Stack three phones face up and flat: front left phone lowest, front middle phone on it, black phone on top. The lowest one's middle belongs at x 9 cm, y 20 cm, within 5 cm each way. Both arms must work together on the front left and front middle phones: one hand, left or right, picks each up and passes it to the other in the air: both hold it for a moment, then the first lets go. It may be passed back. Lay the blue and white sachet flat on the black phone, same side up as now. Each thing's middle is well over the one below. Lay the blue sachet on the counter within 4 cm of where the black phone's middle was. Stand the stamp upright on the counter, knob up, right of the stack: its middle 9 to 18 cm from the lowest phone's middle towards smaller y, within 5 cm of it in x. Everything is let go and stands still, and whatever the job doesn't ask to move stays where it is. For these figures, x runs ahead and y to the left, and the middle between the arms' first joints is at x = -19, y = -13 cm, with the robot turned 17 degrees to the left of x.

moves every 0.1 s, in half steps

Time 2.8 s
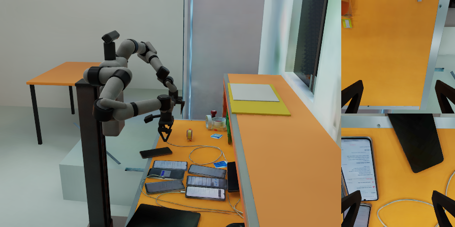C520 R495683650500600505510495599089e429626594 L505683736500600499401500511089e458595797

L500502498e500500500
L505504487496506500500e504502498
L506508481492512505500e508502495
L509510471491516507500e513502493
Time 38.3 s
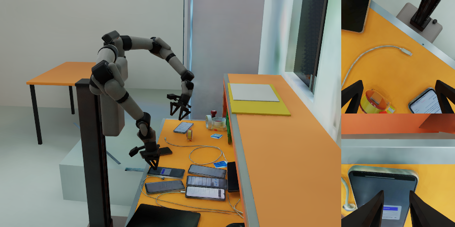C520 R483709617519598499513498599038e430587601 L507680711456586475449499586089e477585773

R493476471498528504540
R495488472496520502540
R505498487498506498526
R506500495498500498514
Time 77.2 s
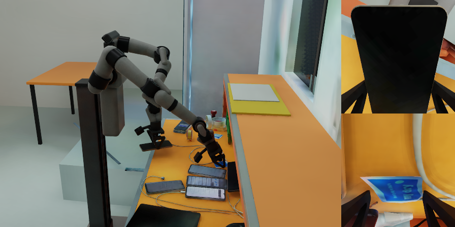C520 R566711631550586505491499600065e478614636 L481701662501600501468499595078e488592727

R500500498498500500495
R500500500500500500495
R502500500500500500495
R500500500500500500495
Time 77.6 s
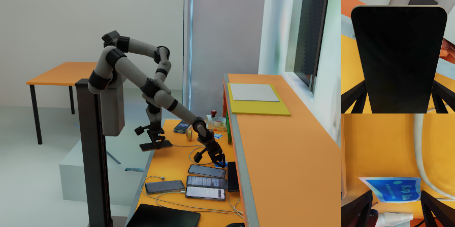C520 R565711631550586505491499600060e478614636 L481701662501600501468499595078e488592727

R500500498500500500495
R500500500500500500495
R500500502500500500508
hold
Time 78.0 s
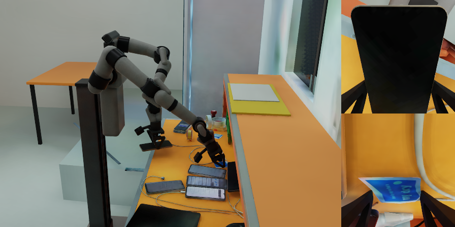C520 R565711631550586505491499600059e478614636 L481701662501600501468499595078e488592727

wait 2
R502498496
R501496494500502498500
R499496494
R500494496
R502486496
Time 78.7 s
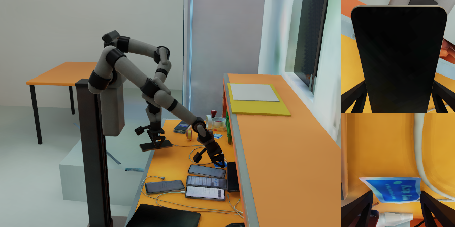C520 R565711631550586505491499600059e477613635 L481701662501600501468499595078e488592727

R504480496
R506480495
R503486494
R492488497
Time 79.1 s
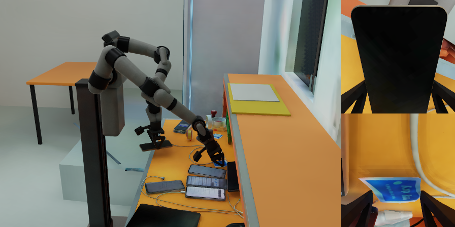C520 R564710632550587505491499600059e476611633 L481701662501600501468499595078e488592727

R482486500
R481452496
R485422490
R501434486
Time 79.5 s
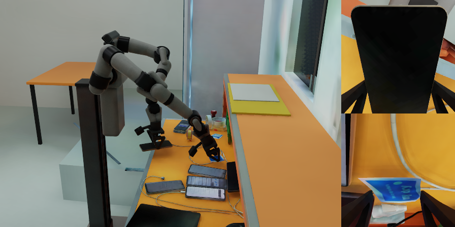C520 R560702633550586506491499600059e472604626 L481701662501600501468499595078e488592727

R508466483
R499498492
R498504498
R498504498
R498504498
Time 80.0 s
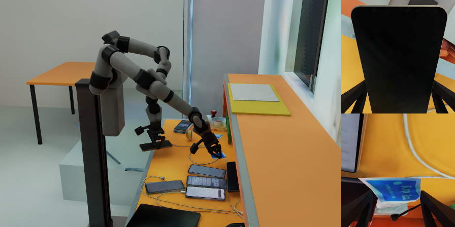C520 R561699631551586505491500600059e471601625 L481701662501600501468499595078e488592728

hold
hold
hold
R471502511500506500500 L513492525500490500490
R444504524500510500500 L526486552500482500490
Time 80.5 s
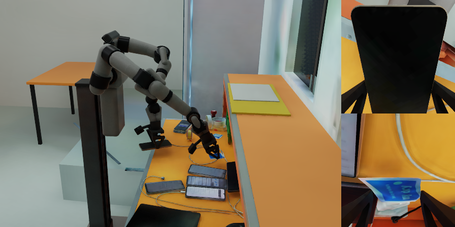C520 R556701634550586503494500600059e470600624 L480701665499600501466498594078e488592730

R433500529500512500500 L537482568500476498490
R470486505500510498500 L532488541500484496490
R475482507500508496500 L526490539500484498490
R460488518500512496500 L528488551498480498490
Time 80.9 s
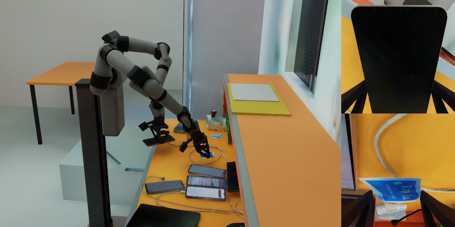C520 R546701638550586500501500600059e465596619 L485699675499600501454498589078e488588738

R439496529500512498500 L539486568498476498490
R465496514500508498500 L535490545500484496490
R467490510500508498500 L527494541500484498490
R461486514500512496500 L523494548498482500490
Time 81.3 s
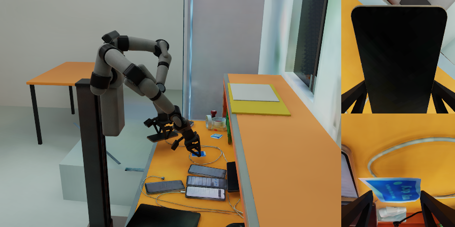C520 R536701642550586496508500600059e461593615 L490697685498600501444498583078e486585747

R439494531500512498500 L535492567500476498490
R463498516500508498500 L531496545500484496490
R465494514500510498500 L525496542500486498490
R461490516500514496500 L526496552498484500490
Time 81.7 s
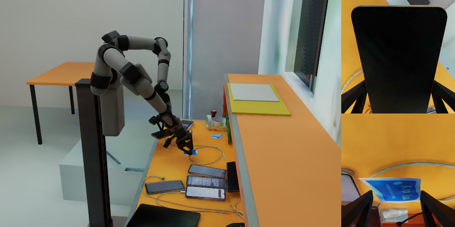C520 R526702647550586492515500599059e457592613 L495697696499600502434498575078e484583754

R437496533502512500500 L535496567498478498490
R463498516500508498500 L527498545500484496490
R465496514500508498500 L523496542500484498490
R454498517500512496500 L529494549498482498490
